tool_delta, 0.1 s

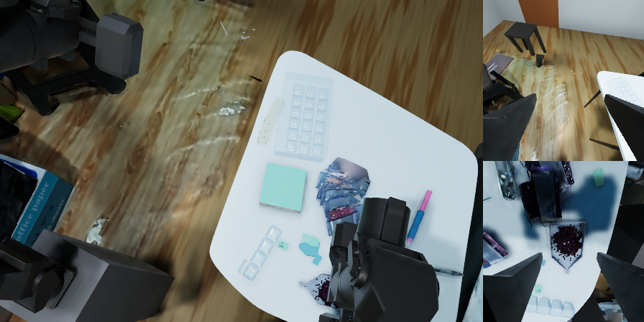R 149 638 0, -1 100 -4, -24 -4 -97, 69. L -178 399 333, 32 64 69, 91 -1 -41, 86. Camera 683, 0 94 33, 100 0 0

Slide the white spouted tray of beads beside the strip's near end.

R503501501500500502501
